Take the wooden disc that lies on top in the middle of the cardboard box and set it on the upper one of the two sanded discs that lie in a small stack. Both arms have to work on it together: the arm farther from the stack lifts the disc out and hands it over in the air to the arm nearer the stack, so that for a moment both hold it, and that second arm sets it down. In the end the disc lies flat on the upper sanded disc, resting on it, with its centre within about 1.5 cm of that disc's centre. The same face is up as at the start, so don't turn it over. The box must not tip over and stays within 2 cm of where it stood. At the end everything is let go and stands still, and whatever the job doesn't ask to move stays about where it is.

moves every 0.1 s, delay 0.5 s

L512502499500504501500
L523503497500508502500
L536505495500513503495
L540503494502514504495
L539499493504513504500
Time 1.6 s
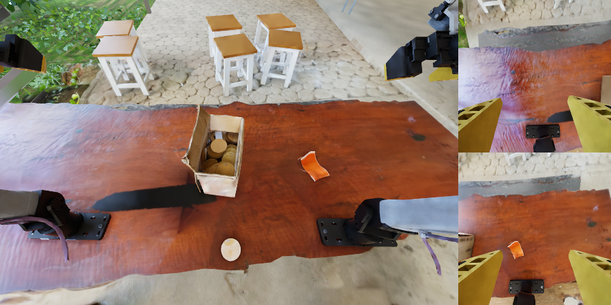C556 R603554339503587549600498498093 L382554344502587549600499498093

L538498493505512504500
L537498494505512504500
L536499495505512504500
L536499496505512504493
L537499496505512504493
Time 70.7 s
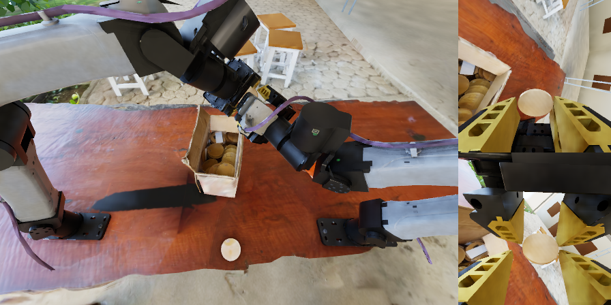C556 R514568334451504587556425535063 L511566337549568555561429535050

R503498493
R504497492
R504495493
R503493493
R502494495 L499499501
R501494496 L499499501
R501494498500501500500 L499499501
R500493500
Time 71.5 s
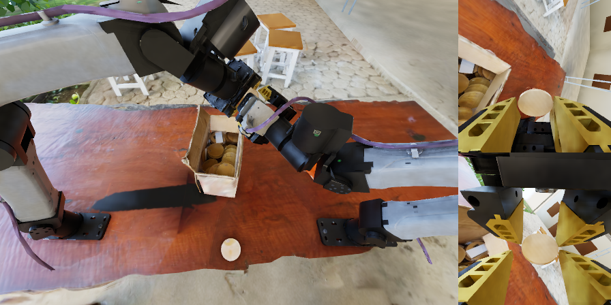C556 R514568334450503587556425535063 L512566337550569553561429535050

R499492501500501503500 L499499501
R499492502500501504500
R498492503500501503500
R497492503500501503500
R496492504500501503500
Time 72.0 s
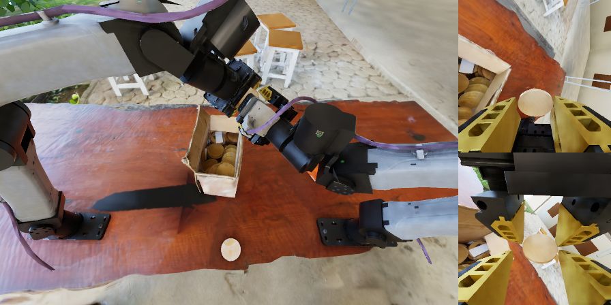C556 R514568333450504586555425536063 L512566337550569553561429535050

R496491505500501504500
R496490505500501504500
R495490506500501503500
R494490506500500503500
R494490506500500503500
R494490505500500504500
R493489505500500504500
R493489504500499504500
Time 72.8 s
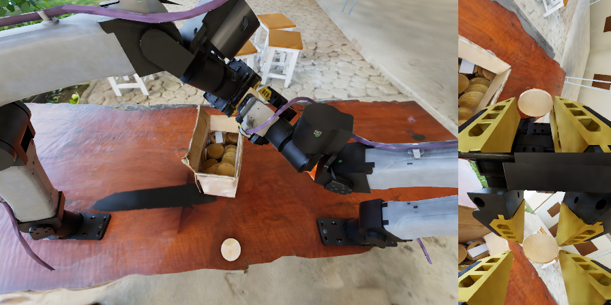C556 R514569333450504587556425535063 L512566337549568554561429535050

R493489503500499504500
R494489502500499504500
R494489501500499504500
R494489501500499504500
R494489501500499504500
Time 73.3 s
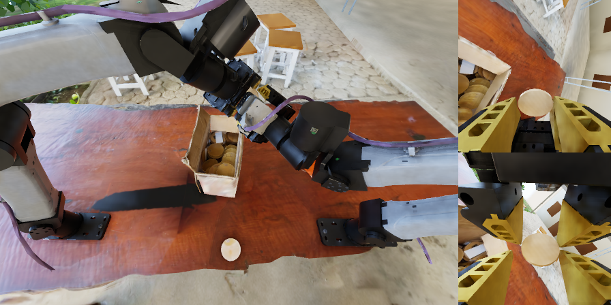C556 R514569335451504587556425535063 L512566337549568554561429535050

R494489501500499504500
R494489501500499504500
R495490501500500503500
R497492501
R498495500 L502504499
R499498500 L502506499
R499498500 L502506499
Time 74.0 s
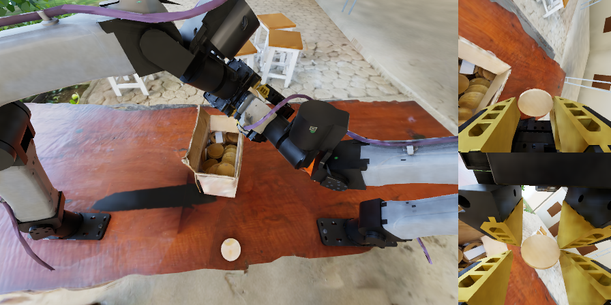C556 R513568335451504587556425535063 L511565337549568554561429535050

R499498500 L502506499
R499498500 L502506499
R499498500 L502506499
R499498500 L502506499
R500500500 L502506499
L502505499
L502505499
L502505499
R501500498 L502505499
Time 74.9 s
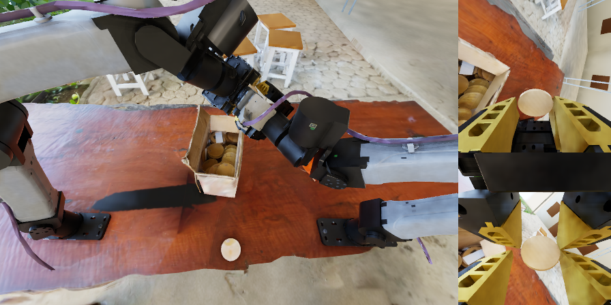C556 R513567336451503587558427535063 L511564337549567555560428534050

R502500496 L502505499
R503499494 L502505499
R505497493 L501505499
R505495493 L501505499
R504494493 L501505499
R503492493 L501504500
R503491494 L501504500
R502491496 L500504501
R502491497 L500504501
R501491498 L500504501
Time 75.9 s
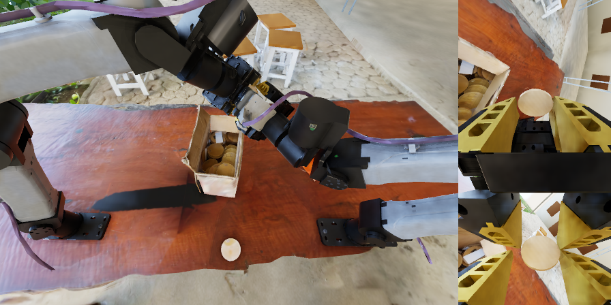C556 R513567335451503587558426535063 L511564337550567555560428534050

R500491499 L500504501
R500491500 L500504501
R499491501502499503500 L500504501
R499491502502499503500 L500504501
R497491502502499503500 L500504501
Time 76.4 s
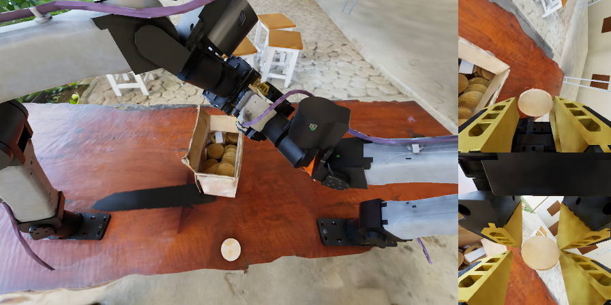C556 R513567335452504587557426535063 L511564337550568554560428534050

R496491502502498503500 L500504501
R496491503502498503500 L500504500
R496491502502498503500 L501504499
R496491501502498503500 L501504499
R497491501502498503500 L502504498
R497491500502498503500 L502505498
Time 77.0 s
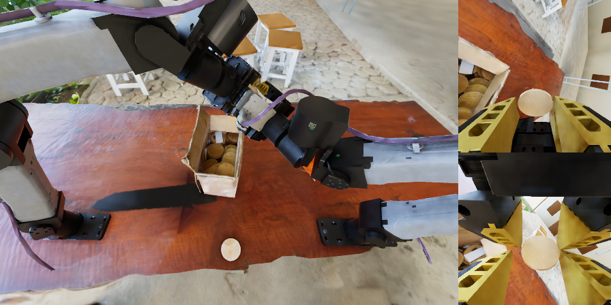C556 R513567335452505588557426535063 L511564337550567555560428535050

R497491500502498503500 L502505498
R497491500502498503500 L502504497
R497491500502498503500 L502504497
R497491500502498503500 L502504497
R497491500502498503500 L502505497
R498492500502498503500 L502505497
R498492499502498503500 L503505497
R500500500500500500500 L503505496
L503505496
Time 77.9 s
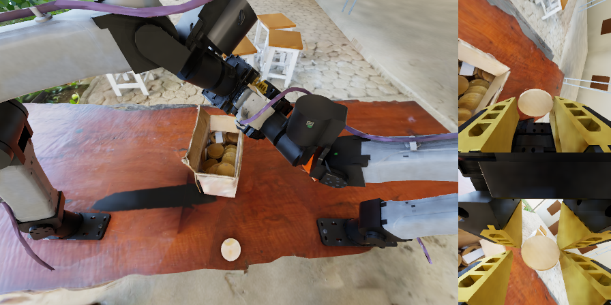C556 R512567336452505588557426535063 L511564338549567555560428535050

L503505496
R501501499 L503505496
R502501498 L503505496
R503502498 L503505496
R504502498 L503505496
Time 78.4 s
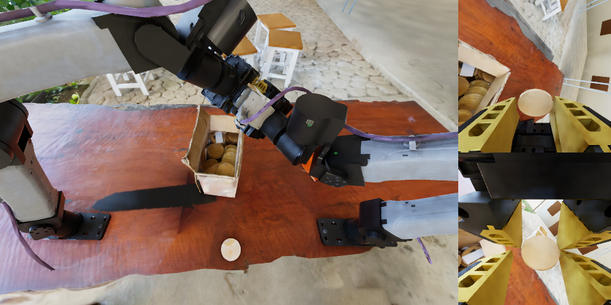C556 R512566336451505587557426536063 L511564338549567556560428535050

R504503497 L503505496
R505503497 L503504496
R506504496 L503505496
R507504496 L503505496
R507505496 L503505496
R508505495 L503504496
R509505495 L503504496
R510506492 L503504496
R511506490 L503505496
R512504489 L502504497
R512502490 L501503498
R511501490 L501502499
R509502491 L500502500
R508503492 L500502500
R508504493 L499503501
R507505495 L499503501
R506505496500500499500 L499503501
R505505498 L499502501
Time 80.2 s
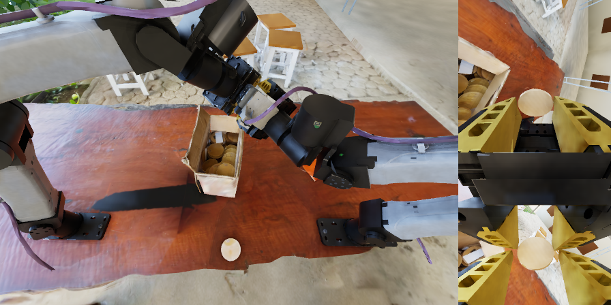C556 R514565335451503587558427535063 L511564337550568554560428535050

R504505498500500500500 L499503501
R503505499 L499502501
R502505499 L499503501
R501505500 L499502501
R501505501 L499503501
R500505502 L499502501
R500505502 L499503501
R500505503 L500503500
R499506503 L500503499
R500505503 L500503499
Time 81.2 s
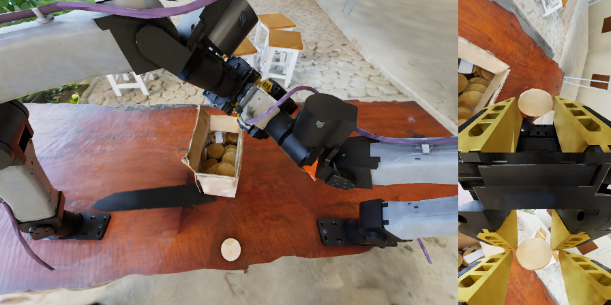C556 R514564334451503587558427535063 L511564337550568554560428535050

R500500500500500500500 L501503498
R500500500 L501502498
R501501499 L501502497
R501501499 L501502497
R502501498 L501502497
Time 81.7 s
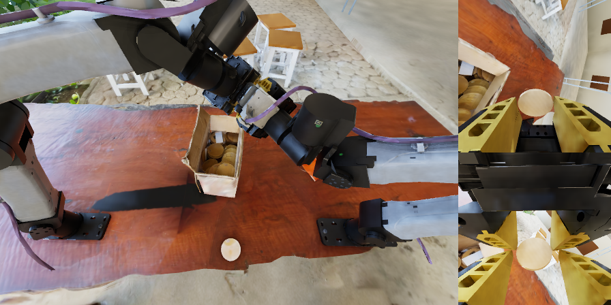C556 R513564335451502587559427535063 L511564338549567555560428535050

R503502498 L501503498
R504503497 L501502498
R504503497 L501503498
R505504497 L501502497
R506504496 L501502497
R507504496 L501503498
R507505495 L501502498
R508506495 L501502497
R509506494 L501502498
R509506494500500500495 L501502498
R509506495500500500495 L501502498
R508506495500500500490 L500502498
R508507495500500499490 L500502498
R507506495500500499490 L500503498
R508505496500501499490 L499504498
R508506496500501499490 L499503498
R508505496500501499495 L499503498
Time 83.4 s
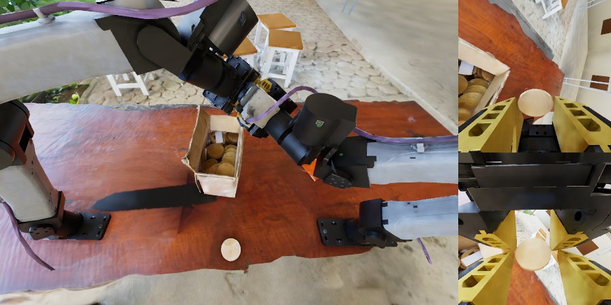C556 R514564335450502587559427535056 L511564338550567555559427535050

R508505496500501499495 L499504498
R508505496500501499495 L499503498
R508505496500501499505 L499504498
R508505496 L499504498
R508505497 L498503499
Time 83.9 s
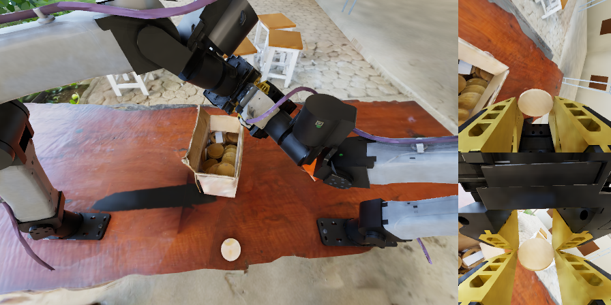C556 R513564335450502587559427536050 L512564338550567555559427535050

R507504498 L497502499
R505503499 L494501500501501503500
R503502500 L493501501501500503500
R503502501 L492501502501500504500
R503502501 L492501502501500504500
R502502500 L492501502501500504500
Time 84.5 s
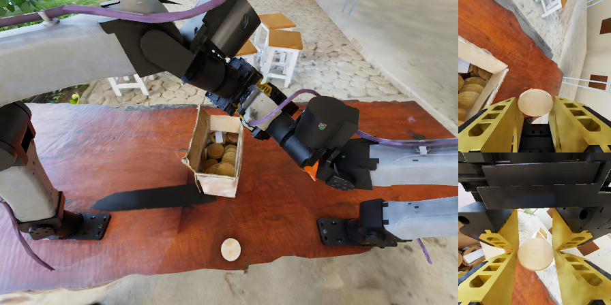C556 R515565334450502587559427535050 L513565337551567554558427535050

R502502500 L492501502501500504500
R502502501 L492500502501500504500
R503502501 L492501502501500504500
R502502501 L492501502501500504500
R502502500 L492501502501500504500
R502502501 L492501502501500503500
R502502501 L492501502501500504500
R502502501 L492501502501500503500
R502502501 L492501502501500503500
R502502501 L492501502501500503500
R502502501 L492501502501500503500
R502502501 L492501502501500503500
R502502501 L493501501501500503500
R502502501 L493501501501500503500
R502502500 L493501501501500503500
R502502500 L493500502501500503517
R502502501 L493500502501500503517
R502502501 L494499502501499502511
R502501501 L497496503
R502501501 L498496503500497498500
R502501501 L498496503500497498500
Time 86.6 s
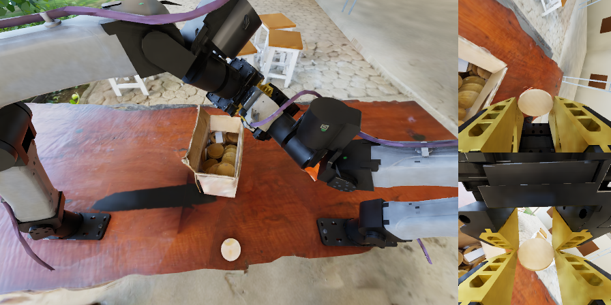C556 R515565334450502586559427535050 L513565337551567554559427534052

R502501501 L498496503500497498500
R502501501 L498496503500497498500
R509509500497499501500 L493492502500497498500
R517517498494497502500 L489488500500497498500
R513521483489495504500 L484482499500497498500
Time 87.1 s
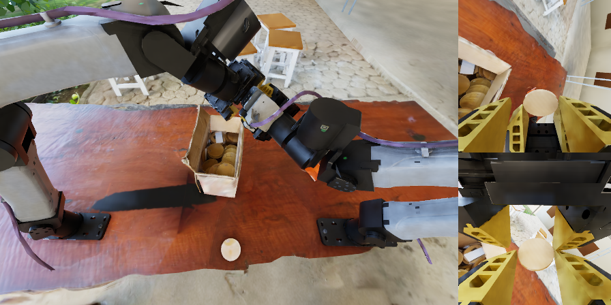C556 R515565334450502587559427535050 L512566336549569553563429533066

R507522472486494504500 L479475499501496497500
R498526463483492503500 L477466499502496495500
R493534458481491500500 L477461500503496493500
R493539459481493497500 L478461501503496493500
R494540460481494496500 L479464502502496494500
R499536475485498494500 L484472503502496494500
R501534476486499494500 L486473504502496494500
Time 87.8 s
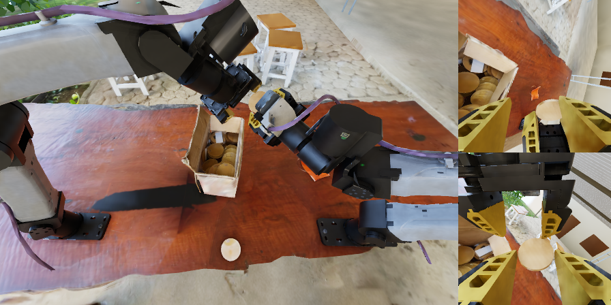C556 R519565328444501583562434543050 L509567334547572551566433534066

R500533472486499494500 L487471504503496493500
R497532462485497495500 L485469505503496493500
R499528473488499494500 L488470506503496493500
R501526477488500495500 L489472506503495493500
R500524474488500496500 L490474507503495492500
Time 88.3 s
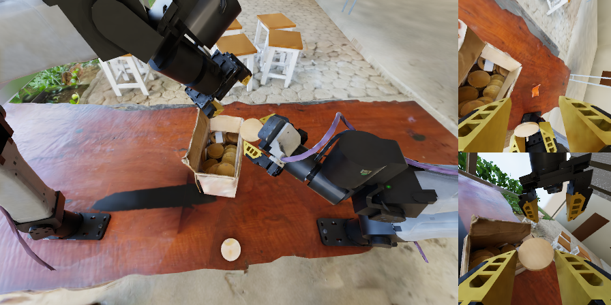C556 R514570311432510572558447562050 L503561332547572550566433534066

R497522465487498497500 L491472508503495492500
R498518474491499497500 L492471508503495491500
R498518477491500497500 L493473508503495492500
R496518474490500497500 L494474509503495492500
R493521465489498497500 L494473509503495491500
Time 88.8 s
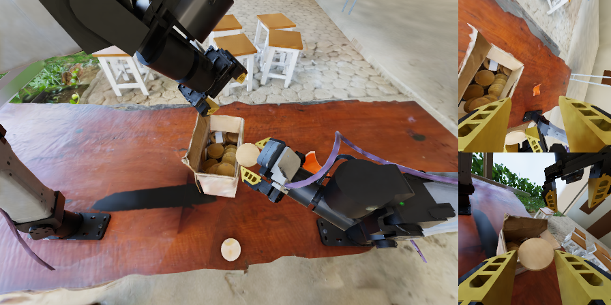C556 R512576296425519563552458574050 L500559331547573550568434533066

R495517475492500497500 L495473509504495491500
R496518478491500498500 L495472510504495491500
R495519476491500498500 L495472510504495491500
R493523467490498499500 L495472510504495491500
R494519476493499498500 L495472510504495491500
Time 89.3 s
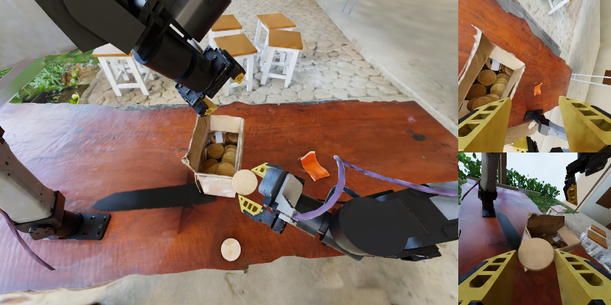C556 R510580283419524554546470583050 L500559330546574549568435533066

R494520480492500500500 L495472510504495491500
R494523480491500502500 L496474509503495491500
R493532473490498502500 L498478508503495492500
R496541481492498500500 L501486506502496494500
R499543492494499500500 L503493505502497496500
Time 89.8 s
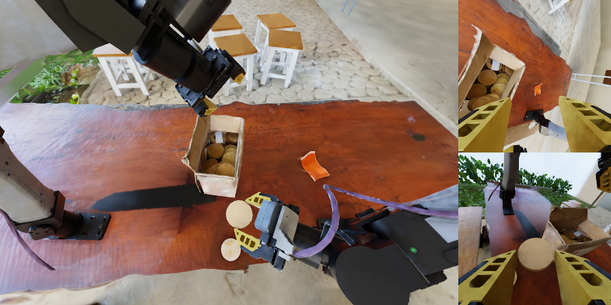C556 R507588268415531542538481591050 L499559330546574549568435533066

R501538499495500500500 L504495505501497496500
R500527499496500500500 L504495505501497496500
R499522499497500500500 L503495505501497496500
R499521499 L504495505501497496500
R501525500499499497500 L504495505501497496500
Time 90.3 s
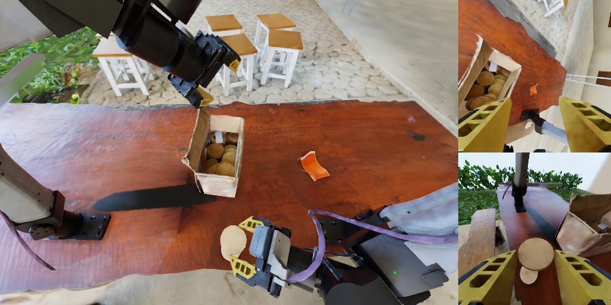C556 R505595261412531536535492593050 L498554331549571551565431533066

R503525501500499496500 L503495505501497496500
R503523502500500496500 L504495505501497496500
R502520503500501496500 L504495505501497496500
R502520503500501496500 L504495505501497496500
R503521504501501495500 L504495505501497496500
